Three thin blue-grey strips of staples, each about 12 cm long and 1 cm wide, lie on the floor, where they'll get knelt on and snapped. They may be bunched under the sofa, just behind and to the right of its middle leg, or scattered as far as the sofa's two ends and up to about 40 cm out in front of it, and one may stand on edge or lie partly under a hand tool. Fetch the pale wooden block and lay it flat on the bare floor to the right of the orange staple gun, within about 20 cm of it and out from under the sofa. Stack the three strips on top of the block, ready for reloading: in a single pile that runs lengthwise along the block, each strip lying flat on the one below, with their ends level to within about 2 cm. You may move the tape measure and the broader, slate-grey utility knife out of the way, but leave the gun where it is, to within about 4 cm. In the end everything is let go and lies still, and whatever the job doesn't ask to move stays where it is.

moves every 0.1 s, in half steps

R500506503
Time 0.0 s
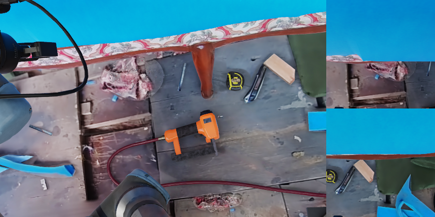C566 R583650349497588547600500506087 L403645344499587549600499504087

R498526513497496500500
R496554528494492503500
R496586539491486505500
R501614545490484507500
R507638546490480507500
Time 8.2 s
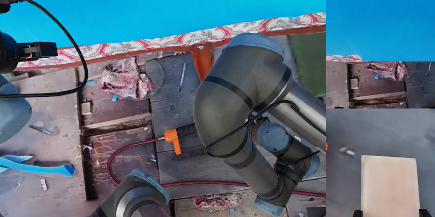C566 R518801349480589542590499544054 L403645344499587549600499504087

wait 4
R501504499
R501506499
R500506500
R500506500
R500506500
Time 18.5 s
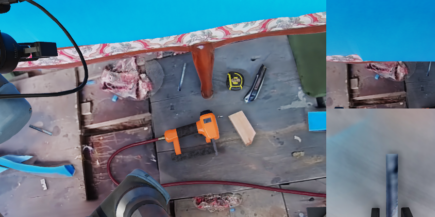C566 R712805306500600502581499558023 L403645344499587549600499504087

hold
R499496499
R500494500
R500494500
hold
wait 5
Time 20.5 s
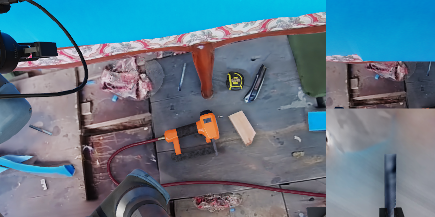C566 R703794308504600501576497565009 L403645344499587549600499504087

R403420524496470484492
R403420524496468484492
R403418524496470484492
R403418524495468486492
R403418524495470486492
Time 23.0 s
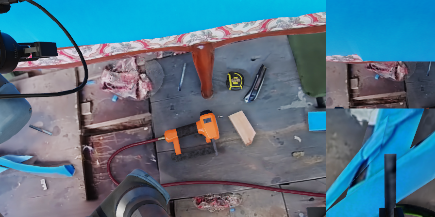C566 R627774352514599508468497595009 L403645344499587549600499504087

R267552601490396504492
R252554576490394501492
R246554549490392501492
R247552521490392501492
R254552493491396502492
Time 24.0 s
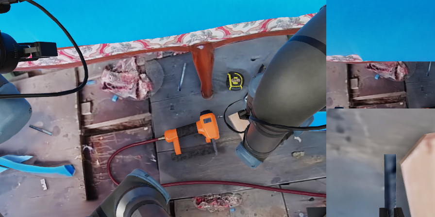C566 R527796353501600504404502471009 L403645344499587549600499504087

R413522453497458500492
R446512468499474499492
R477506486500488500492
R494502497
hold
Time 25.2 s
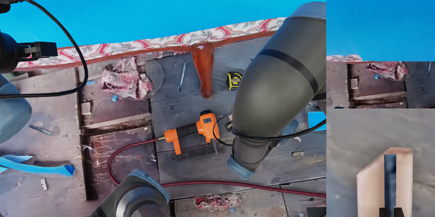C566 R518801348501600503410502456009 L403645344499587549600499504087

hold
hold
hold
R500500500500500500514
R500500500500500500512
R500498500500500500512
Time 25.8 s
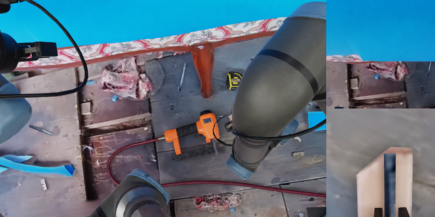C566 R517801348500600503410502456019 L403645344499587549600499504087

hold
R500486500
R500472500
R477450483493490495500
R453438467486480488500
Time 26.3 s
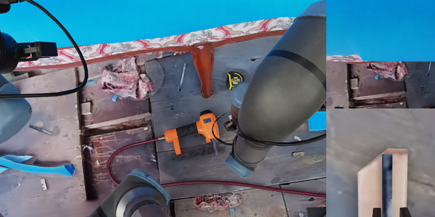C566 R516795346503600500412502453020 L403645344499587549600499504087

R432428456484474485500
R432428456484474485500
R432430456484474485500
R432430456482474484500
R457454471489484491500
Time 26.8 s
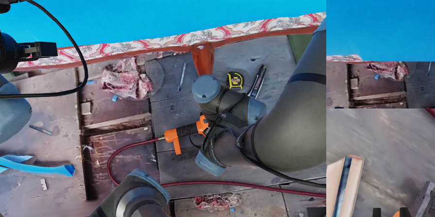C566 R501779336516598489424505435020 L403645344499587549600499504087

R481480488494494497500
hold
hold
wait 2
R497500503501498499500
R493502510501492499500
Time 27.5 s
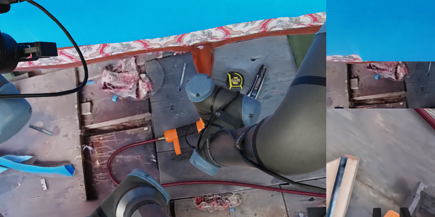C566 R500778336517598488425505434020 L403645344499587549600499504087

R487504518503484500500
R479508527503476500500
R472510537506470500500
R466512545506462497500
R460512551506456497500
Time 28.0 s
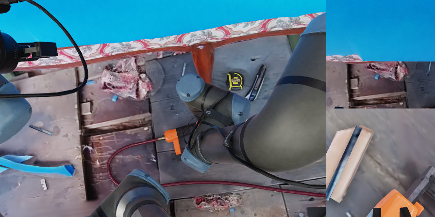C566 R494780344519598495442508419020 L403645344499587549600499504087

R455512558506452497500
R449514563507448496500
R445516567507444493500
R442516570507440490500
R442516570508438488500
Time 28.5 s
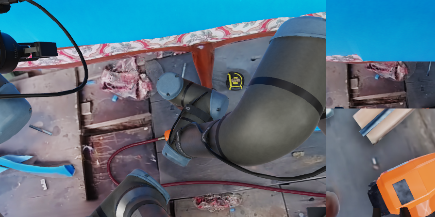C566 R482783359523597510482514403020 L403645344499587549600499504087

R440516571508436488500
R438516571508436485500
R438516571506436483500
R438514568506436480500
R441514565507438478500
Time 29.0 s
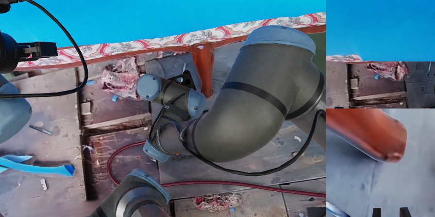C566 R467786375526593528535518408020 L403645344499587549600499504087

R441512563507440478500
R444512560505444476500
R447510554505448476500
R450510549505452476500
R454508545505454476500
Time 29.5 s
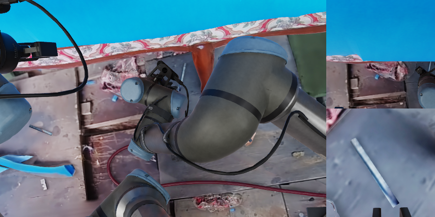C566 R455789388527586543573511432020 L403645344499587549600499504087

R459506541504460478500
R463506534505464479500
R469506526504472483500
R475504520502476485500
R482502516500484489500
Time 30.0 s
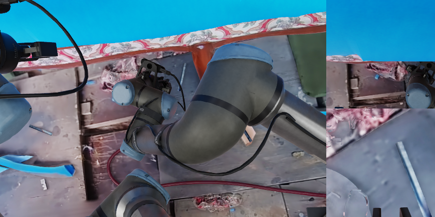C566 R448790395527581552588501452020 L403645344499587549600499504087

R490502509502490493500
R494502503
hold
hold
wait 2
R507504507497496500500
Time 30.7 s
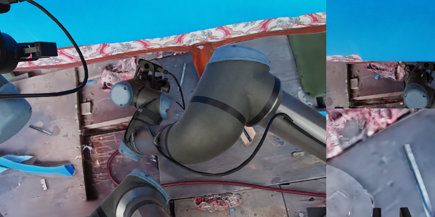C566 R447790396527580554589499455020 L403645344499587549600499504087

R527516524494490503500
R555528548491480505500
R575536561491474505500
R582532563493470504500
R574526551496472504500
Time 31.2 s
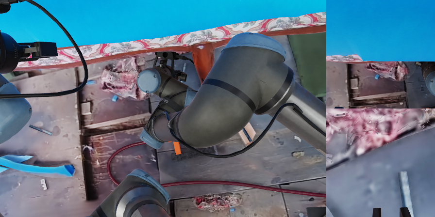C566 R460796407515584553596501472020 L403645344499587549600499504087

R552514533498480504500
R525506515500492503500
R508502503
hold
hold
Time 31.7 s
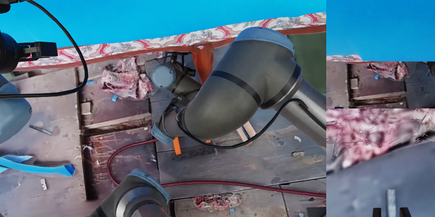C566 R464797410510584553597502477020 L403645344499587549600499504087

hold
R503504500
R503506500
R501506501499498499500
R501504501
R500504500
R500506500
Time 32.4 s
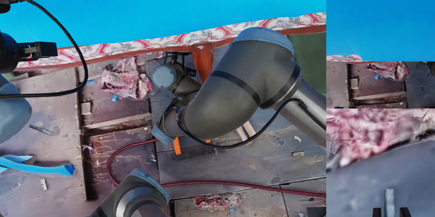C566 R465798411511584553598501478020 L403645344499587549600499504087

R500504500
R500504500
R499502501
R499504501
R499506501
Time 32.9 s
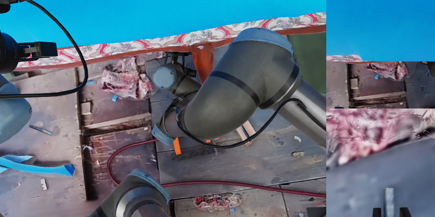C566 R465799411511584553598501478020 L403645344499587549600499504087

R500506500
R500506500
R499504501
R499506501
R499504501
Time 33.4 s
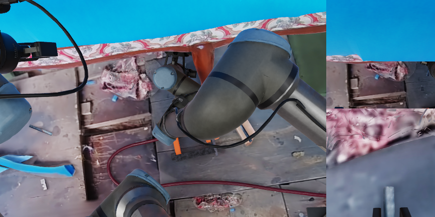C566 R465800411511584553598501478020 L403645344499587549600499504087

R500504500
R500500500
hold
R500498500
R500496500
R499494499
R499492499
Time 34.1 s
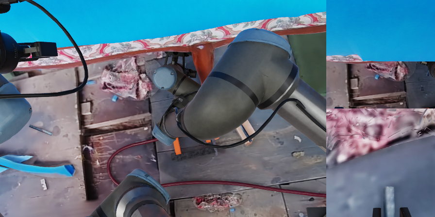C566 R465800411511584553598501478020 L403645344499587549600499504087

R497494500
R497496500
R497496500
R497496500
R497496500500500500480
R497498500500500500480
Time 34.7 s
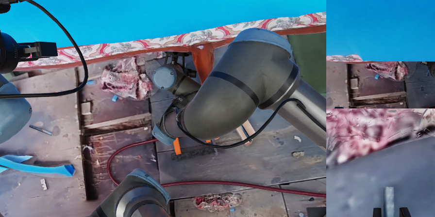C566 R465800410511584553598501478014 L403645344499587549600499504087

R499498501501500501480
R499498501501500501492
R500484500500500500492
R501470499499500499492
R485452481503490494492
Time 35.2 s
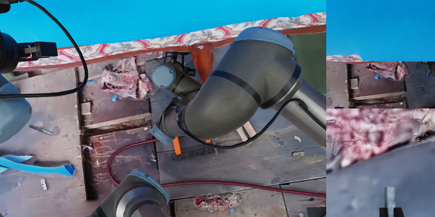C566 R465796410511584553598501479008 L403645344499587549600499504087

R469448461509482489492
R458444446511476485492
R458444446511476485492
R460446445509476483492
R458446446509474483492
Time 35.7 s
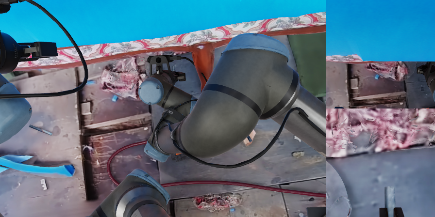C566 R455784398510579561599490497008 L403645344499587549600499504087

R474464466506484489492
R491484487503494497492
hold
hold
hold
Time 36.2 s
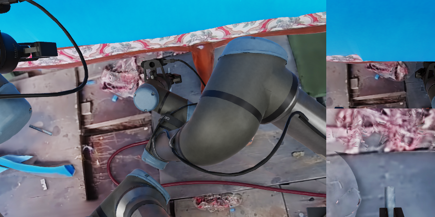C566 R453780395509577563599487501008 L403645344499587549600499504087

hold
R506502495
R519504477500496500492
R542504454499492501492
R564502430497486500492
R584496414497484500492
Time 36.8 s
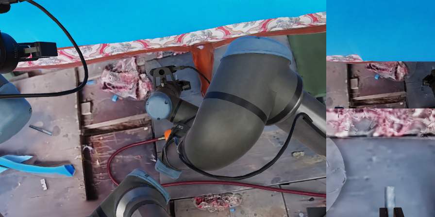C566 R462781386505578563599488507008 L403645344499587549600499504087

R596490403497484500492
R608484398497484503492
R612478403497484503492
R608472411497482503492
R597470425499484501492
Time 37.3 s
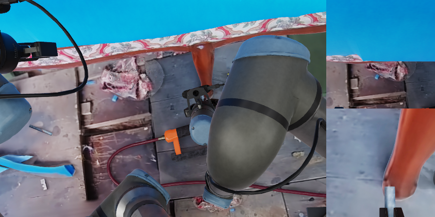C566 R487777364496579561597489520008 L403645344499587549600499504087

R576474441499488501492
R548482464500494500492
R519492485
R504498496
hold
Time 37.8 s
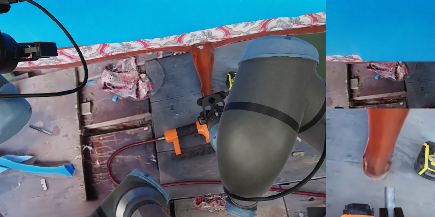C566 R495774358493579560596490524008 L403645344499587549600499504087

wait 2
R508512500497498500492
R531542501489492500492
R561578498480482499492
R582600492475476499492
R586596484476472503492
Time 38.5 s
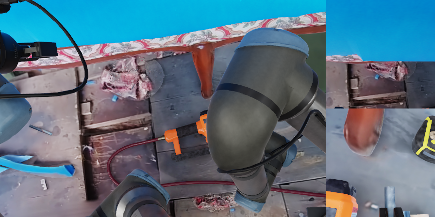C566 R506787357487586549593493536008 L403645344499587549600499504087

R574578480480476505492
R552550482488482505492
R523522490496492501492
R507506496
hold
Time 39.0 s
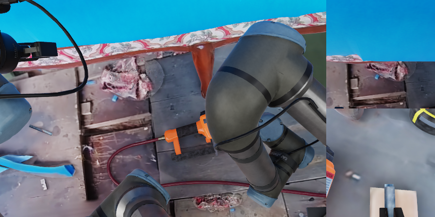C566 R514796355480589542589498545008 L403645344499587549600499504087

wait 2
R500502500
R500504500
R500506500
R500506500
R500506500
R500506500
R499506501
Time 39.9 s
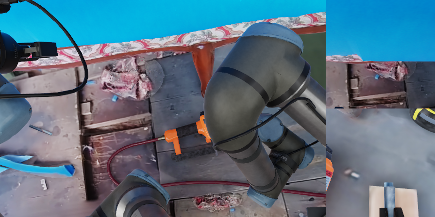C566 R514797355480589542589498545008 L403645344499587549600499504087

R499506501
R499506501
R500506500
R500506500
R500506500
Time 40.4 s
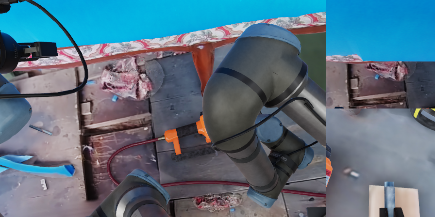C566 R514798355480589542589498545008 L403645344499587549600499504087

R499506501
R499506501
R499506501
R500506500
R500500500
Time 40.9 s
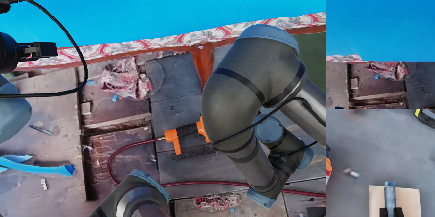C566 R514799355480589542589498545008 L403645344499587549600499504087

hold
R500498500
hold
hold
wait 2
R499498501500500500514
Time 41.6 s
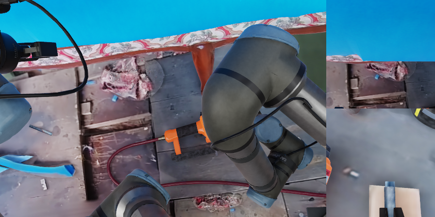C566 R514799355480589542589498545008 L403645344499587549600499504087

R499500501500500500512
R500500500500500500512
hold
R500486500
R501474499
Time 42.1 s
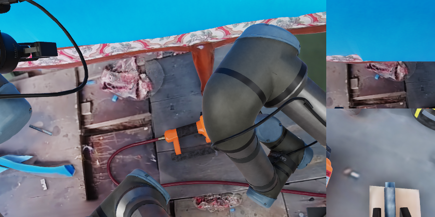C566 R514798355480589542589498545020 L403645344499587549600499504087

R537448490493508507500
R574432480484516512500
R599422474478522515500
R597422476478522515500
R597422476480522516500
